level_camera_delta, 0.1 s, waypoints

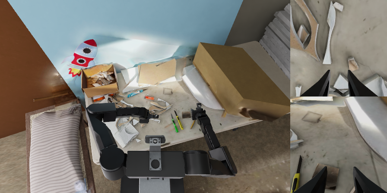R 355 1247 554, -17 58 80, 98 0 20, 41. L -23 1269 485, 11 99 12, -7 12 -99, 27. Camera 1355, -2 88 48, 100 2 0

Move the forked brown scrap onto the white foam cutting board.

R500500500499498500501 L551500533502470495501
